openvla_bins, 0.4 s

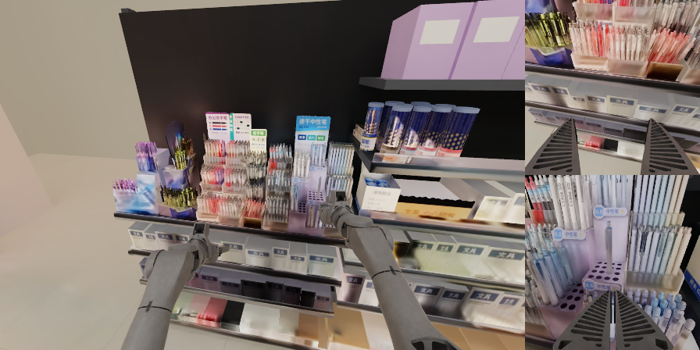R 263 135 914, 0 -6 100, 100 -1 0, 4. L -201 292 853, 1 24 97, 100 -1 0, 119. Base. Camera 678, -1 -90 -44

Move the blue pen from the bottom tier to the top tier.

130 129 128 127 128 129 41 128 128 128 128 128 128 253 128 128 128
